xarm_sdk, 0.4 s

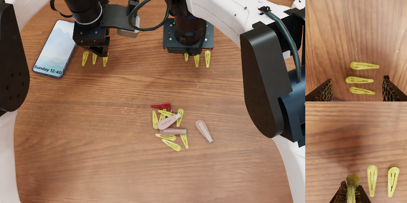R 448 -33 34, 18 1 -98, 1 -100 0, 11. L 448 157 58, 7 -8 -99, -100 -4 -7, 51. Camera -6 -24 699, 44 8 -90, 7 -100 -6
right.set_servo_cartesian([448.3, -33.2, 34.4, -179.8, -10.6, 0.5])
right.set_gripper_position(100)
left.set_servo_cartesian([447.6, 157.3, 58.4, -176.1, -4.5, -88.3])
left.set_gripper_position(451)

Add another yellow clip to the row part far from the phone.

right.set_servo_cartesian([445.2, -32.8, 18.1, -180.3, -9.5, 0.6])
right.set_gripper_position(0)
left.set_servo_cartesian([447.8, 157.2, 58.7, -176.0, -4.5, -88.3])
left.set_gripper_position(443)
